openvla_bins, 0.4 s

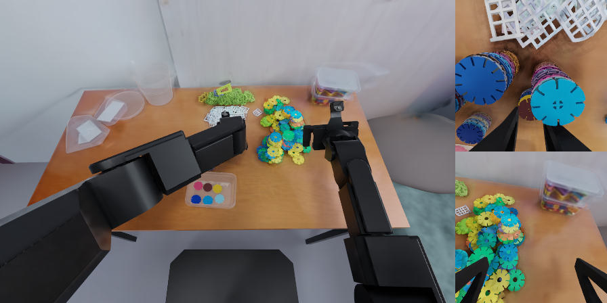R 300 -77 636, 10 -47 88, 99 -7 -15, 99. L 5 4 704, -3 41 91, 99 -13 9, 27. Base. Camera 641, 0 -50 -87

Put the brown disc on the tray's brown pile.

128 128 128 128 128 128 254 133 133 106 119 130 125 63 128 128 128
